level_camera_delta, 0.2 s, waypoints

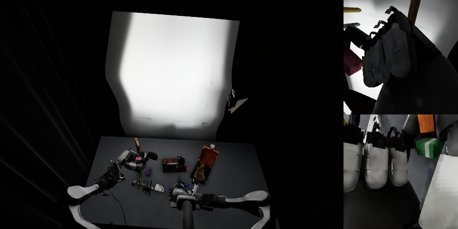R 93 1153 427, -2 90 43, 100 2 1, 19, tips 32 97 74, 33 51 79, 25 75 10, 40 75 -2, 55 74 -17. L -152 996 528, 98 -8 16, -15 12 98, 21, tips 35 -97 68, 35 -48 71, 16 -73 11, 30 -72 -4, 44 -72 -18. Camera 1166, 2 73 68, 100 -3 0

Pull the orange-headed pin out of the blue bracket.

R500500500500500500483t500500500i500500500 L468534523515476486484i500500500
